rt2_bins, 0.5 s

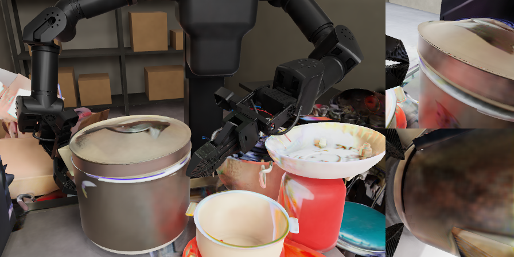R 349 -385 52, 61 62 -50, 72 -70 1, 94. L 540 -168 200, 33 -82 -47, -38 34 -86, 0. Camera 1135 -258 546, -91 14 -38, 15 99 0

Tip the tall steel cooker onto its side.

0 131 131 116 128 128 128 2 127 127 121 128 128 128 255
